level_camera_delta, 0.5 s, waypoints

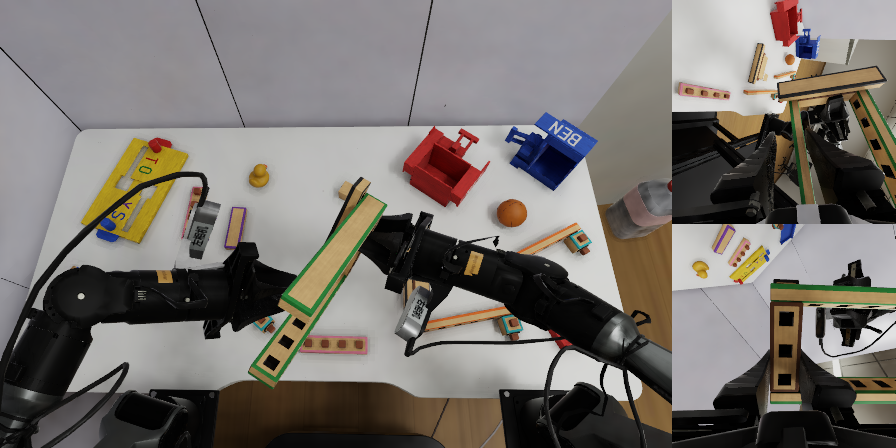R 12 520 215, -92 9 38, -36 -57 -74, 31. L -88 532 138, 83 54 16, 44 -80 40, 39. Camera 854, -3 92 40, 100 4 0

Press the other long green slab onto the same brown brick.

R500499500500500500469 L509489502496497492499
